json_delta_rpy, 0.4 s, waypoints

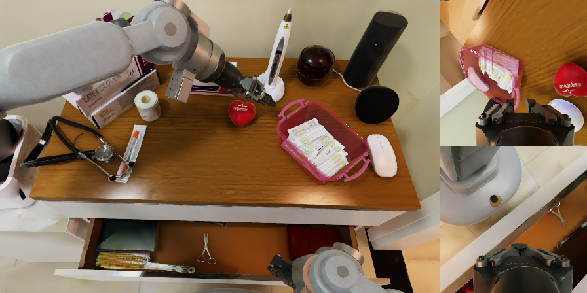R 206 -100 -220, 16 27 -95, 59 75 32, 0. L 519 -75 106, 5 -72 -70, 61 58 -55, 21. Camera 113 38 627, 49 0 -87, 1 -100 1

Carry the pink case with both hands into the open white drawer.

{"right": {"position": {"x": -15.4, "y": 0.2, "z": -5.9}, "rotation": {"roll": -0.1, "pitch": 2.0, "yaw": 0.5}}, "left": {"position": {"x": 14.3, "y": -12.4, "z": -4.7}, "rotation": {"roll": -0.4, "pitch": 1.5, "yaw": -2.9}, "grip": 0.20}}
